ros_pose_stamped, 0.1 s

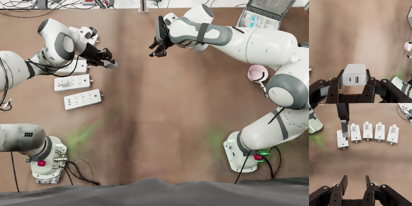R 444 -43 288, -1 64 -77, 100 1 0, 44. L 390 175 263, 1 -57 -82, 8 -82 57, 49. Camera -169 -28 1210, 34 -2 -94, -3 -100 1
right_pose: {position: {x: 0.4435, y: -0.0434, z: 0.2879}, orientation: {x: -0.661, y: -0.670, z: -0.236, w: 0.241}}
right_gripper: {position: 0.0435}
left_pose: {position: {x: 0.3895, y: 0.1748, z: 0.2630}, orientation: {x: 0.953, y: 0.039, z: -0.009, w: 0.301}}
left_gripper: {position: 0.0492}

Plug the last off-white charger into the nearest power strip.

right_pose: {position: {x: 0.4425, y: -0.0511, z: 0.2936}, orientation: {x: -0.663, y: -0.670, z: -0.234, w: 0.241}}
left_pose: {position: {x: 0.3738, y: 0.2053, z: 0.2545}, orientation: {x: 0.962, y: 0.044, z: -0.011, w: 0.268}}
left_gripper: {position: 0.0092}
